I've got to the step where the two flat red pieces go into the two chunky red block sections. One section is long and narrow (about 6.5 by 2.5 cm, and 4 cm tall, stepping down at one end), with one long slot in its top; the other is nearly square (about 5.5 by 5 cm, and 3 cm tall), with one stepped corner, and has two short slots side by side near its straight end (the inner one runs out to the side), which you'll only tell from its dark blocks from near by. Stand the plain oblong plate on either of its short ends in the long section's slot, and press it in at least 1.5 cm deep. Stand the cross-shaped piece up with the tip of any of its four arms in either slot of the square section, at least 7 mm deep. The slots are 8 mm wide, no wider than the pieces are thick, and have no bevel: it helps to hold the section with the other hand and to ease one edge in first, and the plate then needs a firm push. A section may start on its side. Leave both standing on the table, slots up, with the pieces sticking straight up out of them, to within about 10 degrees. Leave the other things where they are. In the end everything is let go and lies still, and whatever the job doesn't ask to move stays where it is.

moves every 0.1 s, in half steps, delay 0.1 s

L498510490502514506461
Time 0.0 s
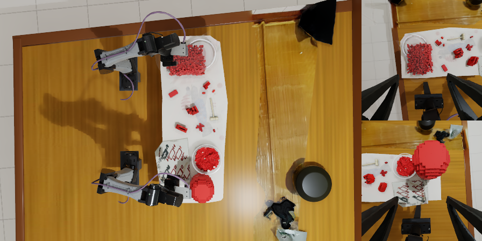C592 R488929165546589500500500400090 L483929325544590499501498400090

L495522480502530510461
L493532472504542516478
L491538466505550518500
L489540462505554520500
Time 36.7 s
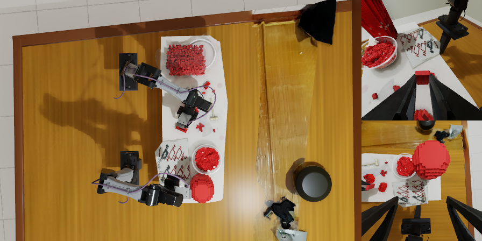C592 R488929165546589500500500400090 L489973237472558423407504537023

L493524480502506506490
L493526482502506506490
L496524486502504506490
L498520488502504506490
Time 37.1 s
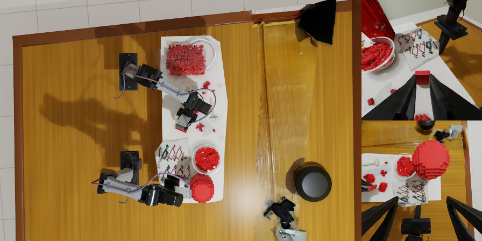C592 R488929165546589500500500400090 L488975235470558424408503539023

L498516490
L498514492
L498514492
L498514492
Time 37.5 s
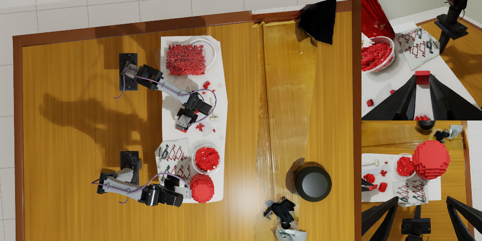C592 R488929165546589500500500400090 L488975235470558425408503539023

L498514492
L496514492
L496516492
L496512494
L498508494
L498508496
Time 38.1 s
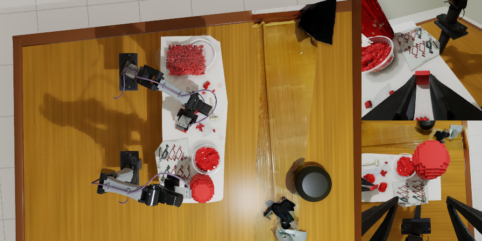C592 R488929165546589500500500400090 L488976234469558425408502540023

L498508494
L498508496
L498508496
L498508496
L498508494
L498508494
L498508496
L498506496
L498506496
L498506496
L498506496
L498506496
L498506496
L498504498
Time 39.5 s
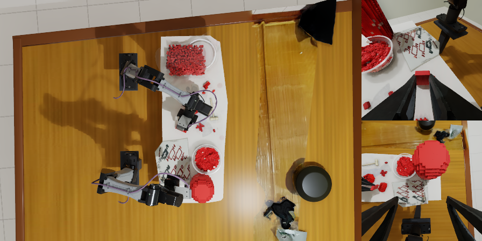C592 R488929165546589500500500400090 L488977234468558425408501540023

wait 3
L502500500
L502502500
L502508500
L502512502
L502520504502500502490
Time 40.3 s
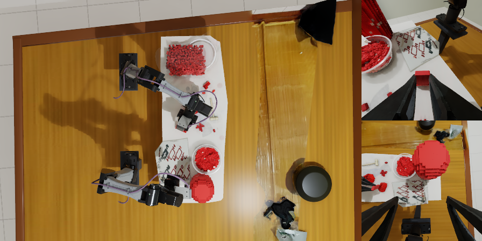C592 R488929165546589500500500400090 L488978234467558425408500540023

L500526508504498502490
L500522508
L500520508506498500490
L498524510508498500490
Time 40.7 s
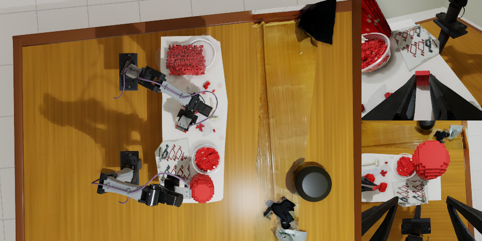C592 R488929165546589500500500400090 L488979234467558426409499540023

L498526512508498500490
L498528514510498500490
L498526512510498500490
L496524508508498500490
L496522506508498500490
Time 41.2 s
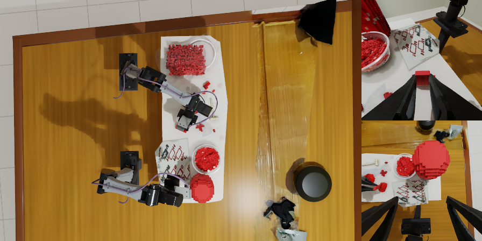C592 R488929165546589500500500400090 L488980234467559426409499540023

L496520504508498500490
L496518502508498500490
L496516500506498500490
L496516500506498500490
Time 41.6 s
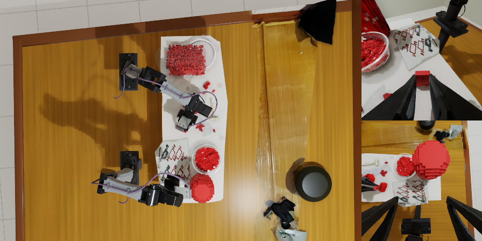C592 R488929165546589500500500400090 L487980233467559426409499541023

L496514500506496500490
L498514502506496502490
L498514504506496502490
L498512506506496502490
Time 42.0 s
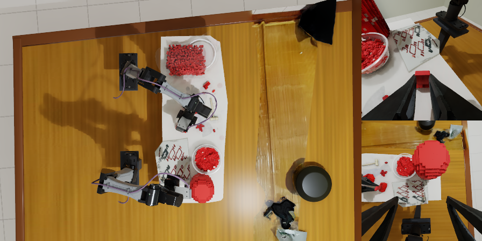C592 R488929165546589500500500400090 L487981232467559426409500541023

L500512506506496500490
L500512506506496500490
L498512506506498500490
L498512506506498500490
L498512506506498502490
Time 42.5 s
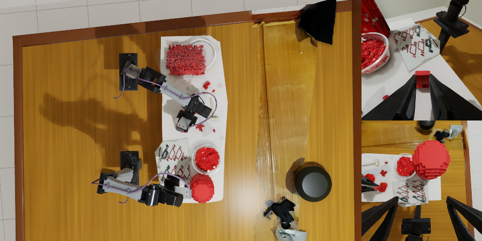C592 R488929165546589500500500400090 L487981232467559426409500541023

L498512506506498502490
L498514508506498502490
L498512506506498500490
L498512506506498500490
L498512506506496502490
L498512506506498502490
L498512508506498502490
L498512506506498500490
L498512506506498500490
L498512506506498500490
L498512506506498502490
L498512508506498502490
L498512506506498502490
L498512506506498500490
L498512506506496500490
L498512506506498500490
L498512508506498502490
L498516508
L498518510502496504490
L498530514502496506490
L499540520502496510490
L497546522502496510490
L495554526506496510490
L495558528508498508490
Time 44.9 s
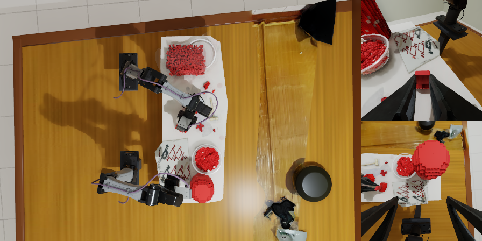C592 R488929165546589500500500400090 L487981232465554423409499540023

L495562528510498508490
L495564530510498508490
L493564530510498508490
L493566530510498506490
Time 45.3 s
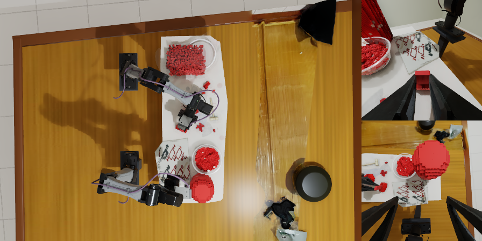C592 R488929165546589500500500400090 L487981233464547420409499540023

L493566530510498506490
L495568530510498506490
L495570530512500506490
L493570528516500504490
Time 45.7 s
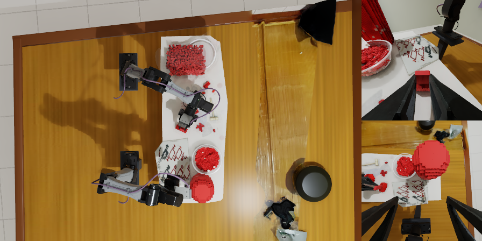C592 R488929165546589500500500400090 L488981233462540416409499540023

L493572526520500501490
L495572526524500497490
L495572526524498499490
L495570526526498499490
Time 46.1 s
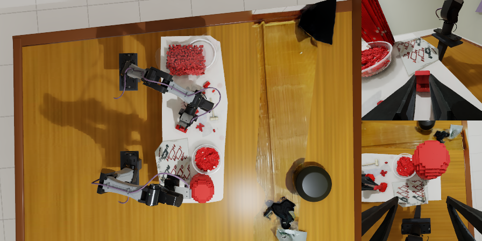C592 R488929165546589500500500400090 L488982234462537415409499541023

L493568526526498499490
L495554522520498499490
L497542518516498500490
L498522512508498500490
L500504506500498500490
L500494504498498500490
L500486504494498500490
L500486504
L500486504
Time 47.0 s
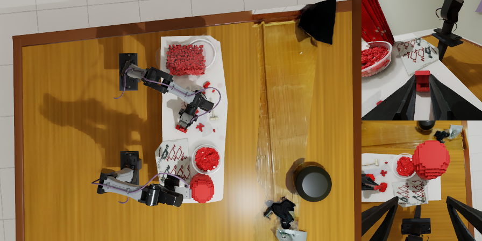C592 R488929165546589500500500400090 L488982234462536415409500541023

L500490504
L500490504
L500490506
L500492506
L500492506
L500492506
L500492506
L500492506
L500492506
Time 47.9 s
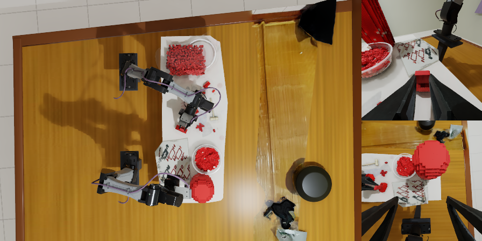C592 R488929165546589500500500400090 L487982233462535415409500541023

L502490504
L502488502
L502488500
L500490500
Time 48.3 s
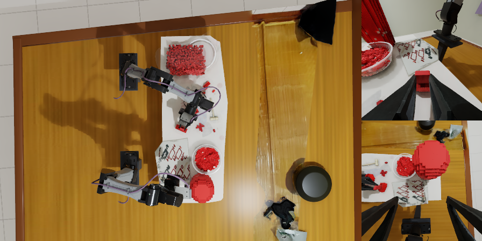C592 R488929165546589500500500400090 L488982234462535414408500540023

L500492500
L500492500
L500492500
L500492500
L502492500
L502496500
hold
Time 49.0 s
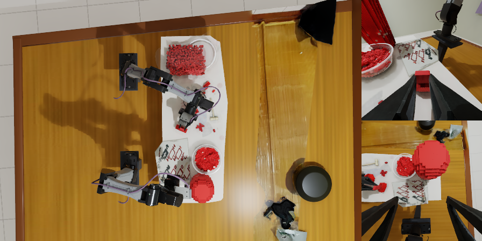C592 R488929165546589500500500400090 L488981234462534414408501540023

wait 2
L502492500
L504484502498500498490
L506476502
L506470502
L508470506506498494490
L510474512516496490490
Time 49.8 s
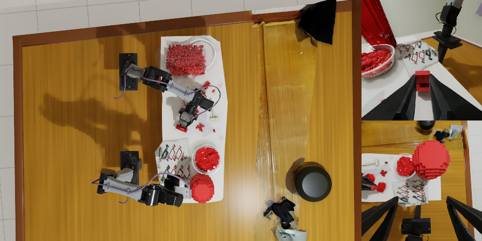C592 R488929165546589500500500400090 L488978235463534414408501540023

L512480516526494487490
L515490520536492487490
L515498522540490487490
L515502524542490489490
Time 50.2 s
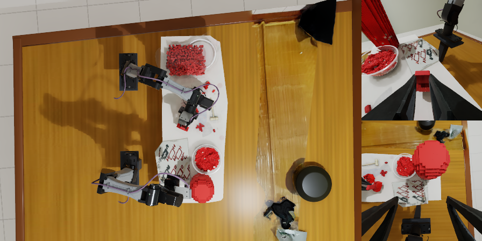C592 R488929165546589500500500400090 L489973237468545416407504538023

L511506518534492491490
L508508512524494495490
L506512506518498497490
L504512504512498500490
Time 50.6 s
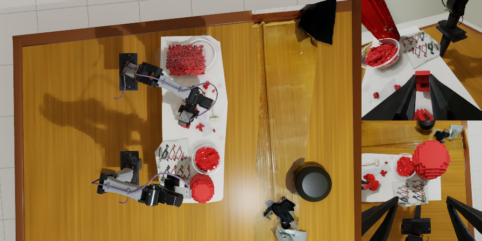C592 R488929165546589500500500400090 L490973239472553420406503535023

L504508502510500498490
L504508500508500498490
L504508500508500498490
L504508500508500498490
L504508500508500498490
L504506500508500498490
L504506500508500498490
L504506500508500498490
L504506498508500498490
L504506498508500498490
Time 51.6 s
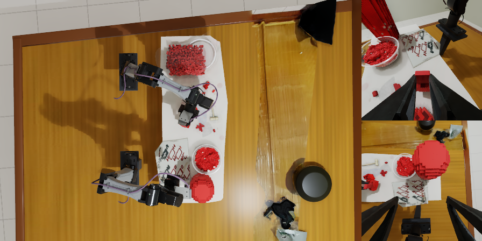C592 R488929165546589500500500400090 L491973239472555421406502535023

L504506500506500498490
L502506500
L502506500
L502506498
L502506498
L502506498
L502506500
L502506500
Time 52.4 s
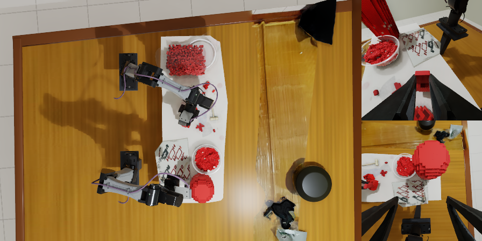C592 R488929165546589500500500400090 L491973239473556422406503535023

L502504500
L502504500
L502504498
L500508494496502502490
L498512488490504506490
L496516484482506509490
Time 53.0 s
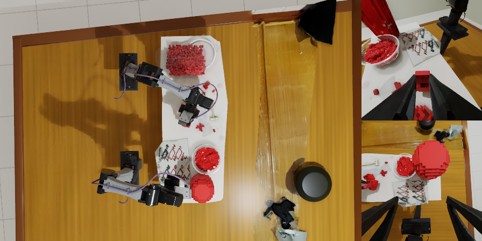C592 R488929165546589500500500400090 L491973239473556422406503535023

L491522478478508513490
L491528476474510515490
L491528476472510513490
L491524476472510513490
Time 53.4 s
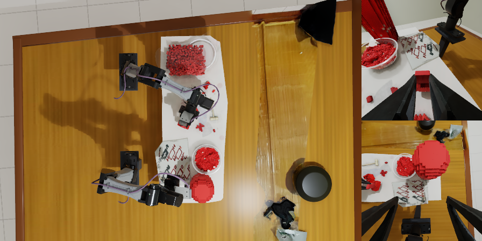C592 R488929165546589500500500400090 L490976237467547418407499537023

L491518474470510511490
L493516480476508507490
L498518486482506505490
L500518490488504500490
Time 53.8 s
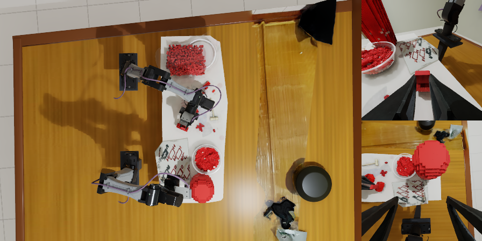C592 R488929165546589500500500400090 L489978235464539415408499539023

L500522492492504500490
L498526494494504502490
L498530494
L498530496498502502490
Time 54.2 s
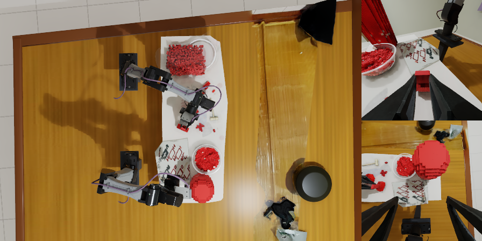C592 R488929165546589500500500400090 L489979235463537415408501540023

L498528496500502502490
L498522496
L496522498
L494524498
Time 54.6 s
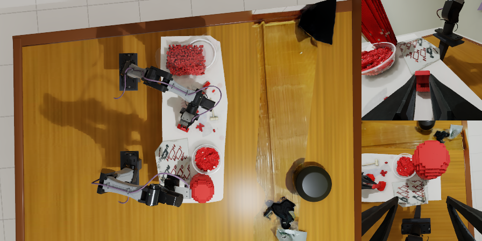C592 R488929165546589500500500400090 L490980235463537415408502540023

L494522498
L494522498
L494522498
L494524498
L494522498
L494520498
L494518498
L494516498
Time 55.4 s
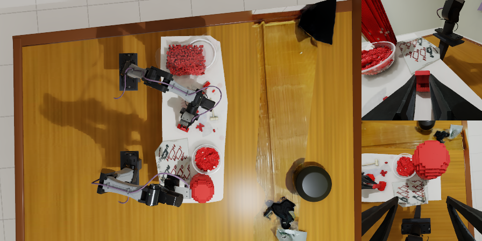C592 R488929165546589500500500400090 L490981235463537415408501540023

L494516498
L494516498
L494516498
L494516498
L494516498
L494516498
L494514498
L496510498
L498506500
L498506500
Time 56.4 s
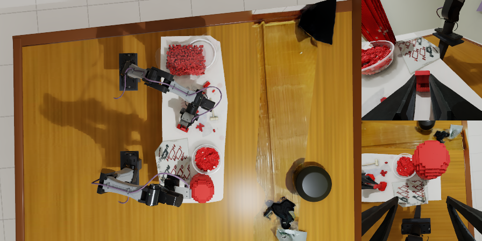C592 R488929165546589500500500400090 L489982234462536415409500540023

L498506500
L498506500
L498506500
L498506500
L498504500
L498504500
L498504500
L502496500500500500524
L504488498496500498524
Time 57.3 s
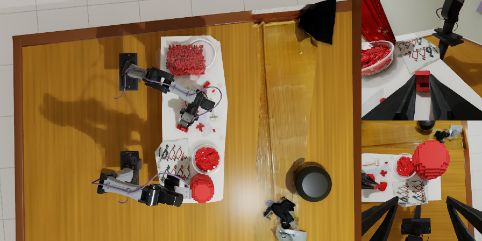C592 R488929165546589500500500400090 L489982234462536415409500541024

L504488498512500492521
L504488498526500487500
L506490498537498481500
L506482500545496477500
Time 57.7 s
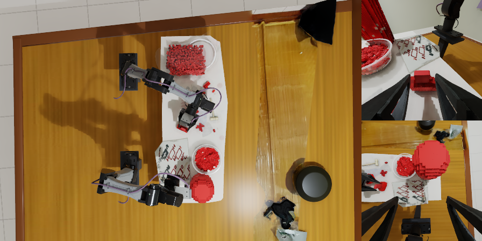C592 R488929165546589500500500400090 L489984234462541417409500542046

L510476504549494475500
L514476506551494473500
L514480508553492474500
L512484512555492474500
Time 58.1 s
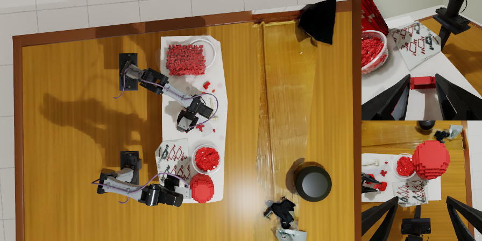C592 R488929165546589500500500400090 L488984232466562429410501543046

L512484516555490474500
L514480518553490474500
L515478520553490472500
L515476520553490472500
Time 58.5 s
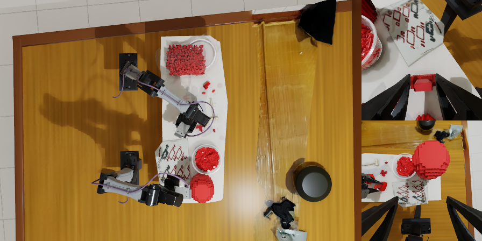C592 R488929165546589500500500400090 L488985231473580447410499544046

L515476520553490472500
L515478522553488472500
L515484526555488472500
L513494528557488474500
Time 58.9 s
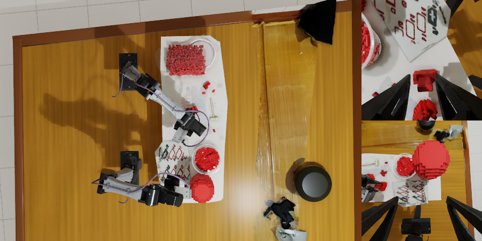C592 R488929165546589500500500400090 L488982230484593466410501544046

L511500530557488476500
L511502532557488476500
L511498534543488481500
L513492532530488487500
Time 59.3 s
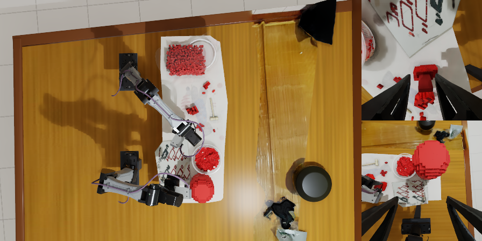C592 R488929165546589500500500400090 L488983230494599489410500544046

L513490530518490491500
L515488524512490492500
L514490518508492494500
L514490516506492494500
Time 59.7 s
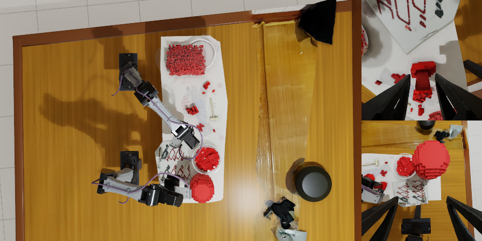C592 R488929165546589500500500400090 L488983232497600497410498543046

L512490514506492494500
L514490514506492494500
L512490514504492494500
L512490512504494494500
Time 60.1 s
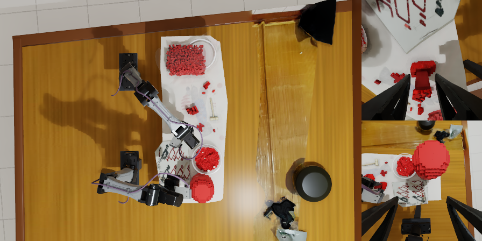C592 R488929165546589500500500400090 L488983232497600498410498543046

L512490512504494494500
L512490512504494494500
L514490512504494494500
L512490512504494494500
L512490510504494494500
L510490510502494496500
L510490508502494496500
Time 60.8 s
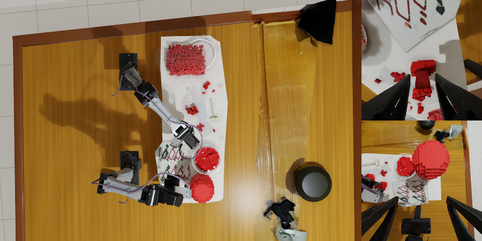C592 R488929165546589500500500400090 L488983232498600499409499542046

L510490508502494496500
L510490508502494496500
L510490508502496496500
L510490508502496496500
L510490508502496496500
L510490508502496496500
L510490508502496496500
L508492508
L508492506
L504494504
